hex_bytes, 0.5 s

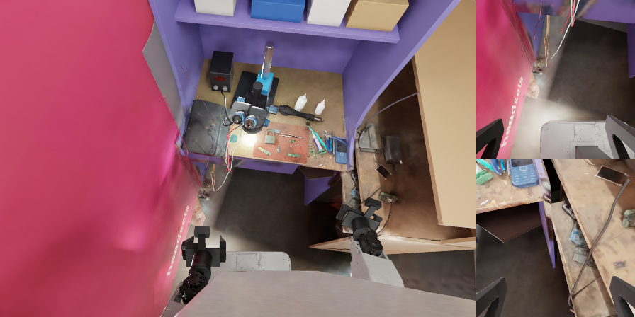R 450 895 166, 28 65 71, 93 0 -37, 89. L -103 831 52, 1 76 65, 100 0 -1, 89. Base. Camera 992, 0 92 38, 100 0 0

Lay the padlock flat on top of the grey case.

80080080080080080002280080080080080080002D81686489E
